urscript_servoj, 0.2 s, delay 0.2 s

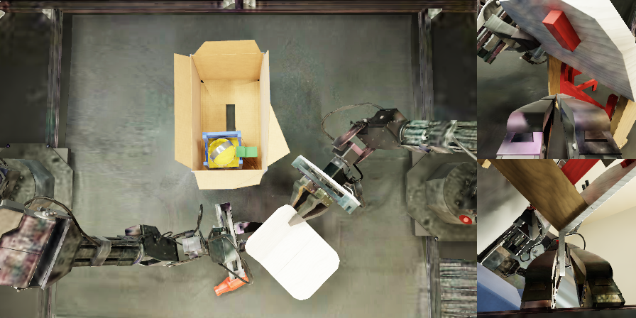R joints -27 13 52 100 77 64, -51 -101 127, -75 65 -14, -56 -52 65, 7. L joints -21 35 30 -37 -62 16, -78 -73 63, 20 -97 -14, -98 -20 -1, 0. Camera -11 -10 848, 10 1 -99, 1 -100 -1
servoj([-0.4671, 0.2261, 0.9159, 1.7468, 1.3456, 1.1255]) # right
rq_move(219) # right
servoj([-0.3656, 0.6038, 0.5167, -0.6506, -1.0752, 0.2713]) # left
rq_move(255) # left

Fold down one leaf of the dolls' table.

servoj([-0.4691, 0.2216, 0.9191, 1.7619, 1.3352, 1.1246]) # right
rq_move(232) # right
servoj([-0.3446, 0.5442, 0.6538, -0.5793, -1.1371, 0.2000]) # left
